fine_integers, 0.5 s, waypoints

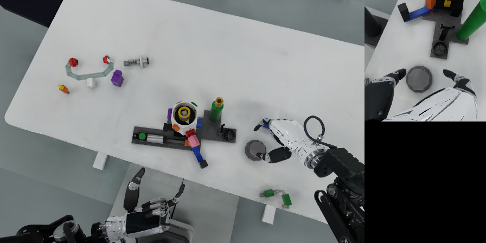R 435 -152 90, -21 48 -85, 92 40 0, 60, tips 0 90 197, -1 176 206, -11 117 143, -31 122 144, -48 129 144. L 246 41 166, 98 -6 19, 1 -95 -32, 91, tips 25 75 196, 26 189 207, 31 119 145, 50 121 142, 66 128 140. Camera 241 -21 760, 25 12 -96, 36 -93 -2
43505,-15194,8999,-14562,-22164,-4138,5994,-14,8971,19666,-52,17633,20639,-1098,11706,14323,-3052,12178,14419,-4799,12942,14445,24555,4061,16563,-18484,3595,-22501,9129,2479,7531,19590,2601,18927,20697,3118,11904,14549,4954,12117,14222,6617,12816,13968

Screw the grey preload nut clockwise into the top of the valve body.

43381,-18316,5975,-14960,-22122,-4011,6643,-16,9025,19670,-57,17578,20640,-1098,11706,14322,-3051,12179,14417,-4799,12942,14445,24577,4065,16542,-18458,3589,-22513,9500,2483,7573,19601,2607,18888,20706,3117,11904,14548,4947,12119,14202,6617,12816,13968
